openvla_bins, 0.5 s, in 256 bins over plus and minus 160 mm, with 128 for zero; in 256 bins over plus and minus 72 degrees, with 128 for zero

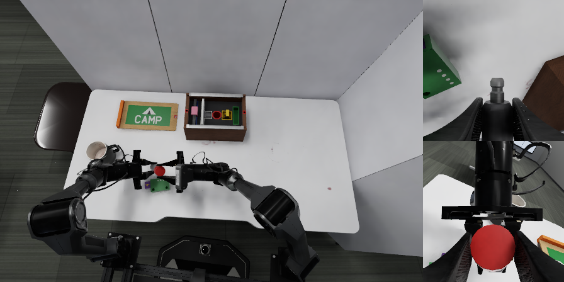R -179 106 852, -98 -1 21, 1 -100 -4, 36. L -228 103 939, 63 -3 78, -2 -100 -2, 25. Camera 996, 0 -38 -93

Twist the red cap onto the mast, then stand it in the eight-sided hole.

128 127 129 121 127 140 0 128 128 128 128 128 128 1
